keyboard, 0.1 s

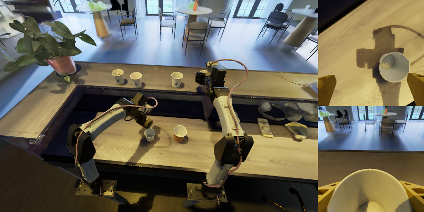R 280 457 661, 2 24 97, 100 0 -2, 68. L -100 687 480, 23 93 29, 80 -1 -60, 94. Camera 857, 0 75 66, 100 -1 0

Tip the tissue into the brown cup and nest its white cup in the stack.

R> x5 L> a14 r20 w12 i5 q2 l3
